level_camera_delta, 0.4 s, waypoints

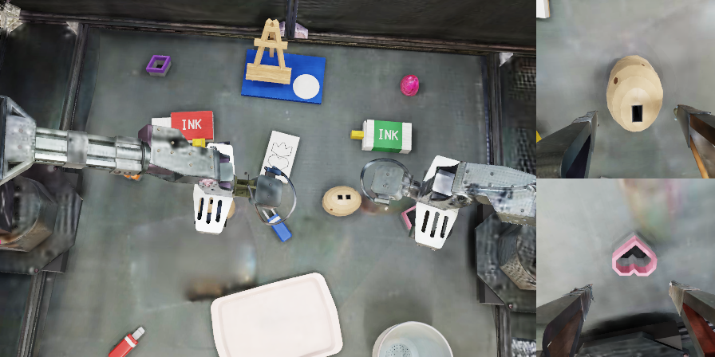R 293 934 179, 2 100 -2, 32 1 95, 64. L -86 959 209, -2 100 -2, -10 -2 -99, 65. Camera 1015, 1 97 25, 100 -1 0

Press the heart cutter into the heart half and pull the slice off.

R499496503501499502500 L498498500502502498500
